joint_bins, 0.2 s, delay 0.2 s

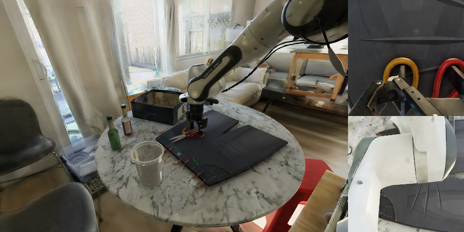R joints -16 42 14 -97 -14 138 -84, 669 -44 27, -1 0 -100, -100 3 1, 65. Camera 112 516 515, 72 -53 -45, -61 -79 -3

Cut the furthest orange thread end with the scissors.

127 127 128 128 128 127 127 186
